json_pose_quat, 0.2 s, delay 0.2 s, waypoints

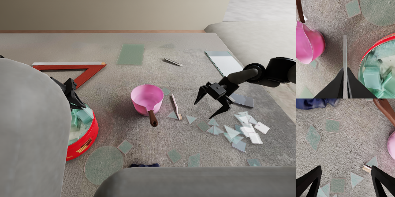R 410 -151 187, -21 53 -82, 80 58 17, 71. L 404 288 212, 13 -48 -87, -47 74 -48, 4. Base. Camera 62 59 603, 70 -1 -72, -1 -100 0
{"right": {"position": [0.410, -0.151, 0.187], "rotation": [0.218, -0.411, -0.862, -0.202], "gripper": 0.071}, "left": {"position": [0.404, 0.288, 0.212], "rotation": [0.002, -0.251, 0.933, -0.258], "gripper": 0.004}, "base": [0.000, 0.000, 0.000]}

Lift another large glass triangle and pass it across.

{"right": {"position": [0.410, -0.181, 0.172], "rotation": [0.208, -0.378, -0.882, -0.188], "gripper": 0.072}, "left": {"position": [0.394, 0.338, 0.202], "rotation": [0.004, -0.272, 0.929, -0.252], "gripper": 0.000}, "base": [0.000, 0.000, 0.001]}
